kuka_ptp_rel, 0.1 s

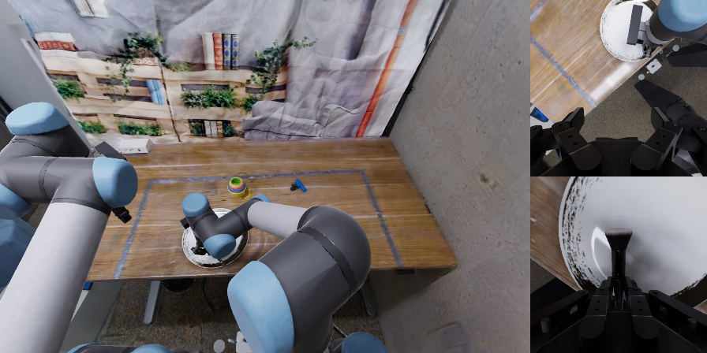R joints -146 -69 112 -133 -90 -5, 373 162 54, -1 0 -100, 63 -78 0, 15. L joints -185 -114 103 -81 -92 37, 333 346 394, 3 -3 -100, -67 -74 0, 85. Camera -59 -22 940, 66 -2 -75, -5 -100 -1

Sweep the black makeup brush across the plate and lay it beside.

R: GRIP(0.0)
